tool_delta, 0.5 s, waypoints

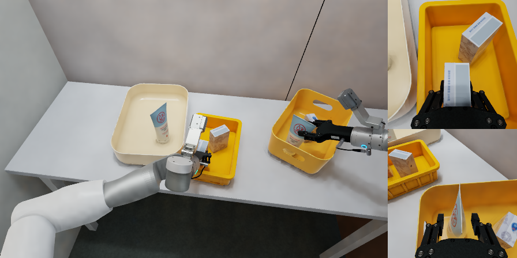R 365 617 523, -64 49 59, 67 -1 74, 45. L 24 685 477, 24 66 72, 95 -1 -31, 29. Camera 762, 0 76 64, 100 0 0

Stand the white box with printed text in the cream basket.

R514501449500500500501 L515500487500500500492
